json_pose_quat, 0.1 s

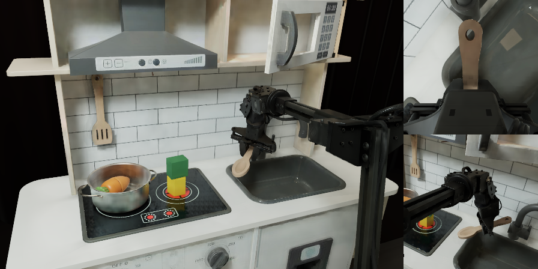R 389 -72 61, 31 -16 -94, -78 -61 -15, 16. Camera -196 334 391, 83 -40 -38, -42 -91 3
{"arm": {"position": [0.389, -0.072, 0.061], "rotation": [0.003, 0.878, -0.444, 0.178], "gripper": 0.016}}

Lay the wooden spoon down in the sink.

{"arm": {"position": [0.382, -0.100, 0.047], "rotation": [0.001, 0.869, -0.483, 0.105], "gripper": 0.000}}
